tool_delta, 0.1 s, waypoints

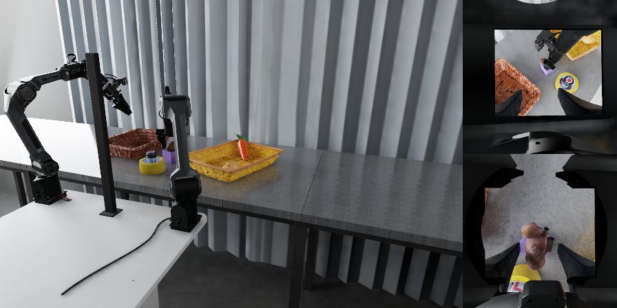R -264 421 1386, -3 95 30, 98 8 -17, 73. L -448 243 1358, 56 77 31, 37 10 -92, 71. Camera 493, 0 31 95, 100 -1 0

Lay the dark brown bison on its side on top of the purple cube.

R499502502499500500501 L500500499500500500501
